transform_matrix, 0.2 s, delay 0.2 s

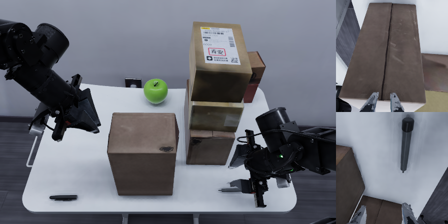R 199 -184 87, 23 38 -90, -97 1 -24, 37. L 242 136 225, -5 -51 -86, 100 -2 -5, 11. Camera -120 -4 698, 65 -3 -76, -2 -100 2
right matrix: 0.081 -0.970 0.230 0.199 -0.924 0.013 0.382 -0.184 -0.373 -0.244 -0.895 0.087; gripper: 0.037
left matrix: -0.009 0.999 -0.052 0.242 0.857 -0.019 -0.515 0.136 -0.515 -0.050 -0.856 0.225; gripper: 0.011

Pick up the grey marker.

right matrix: 0.023 -0.999 0.038 0.194 -0.930 -0.008 0.366 -0.209 -0.366 -0.044 -0.930 0.069; gripper: 0.038
left matrix: 0.055 0.996 0.066 0.237 0.860 -0.014 -0.510 0.109 -0.507 0.084 -0.858 0.247; gripper: 0.000
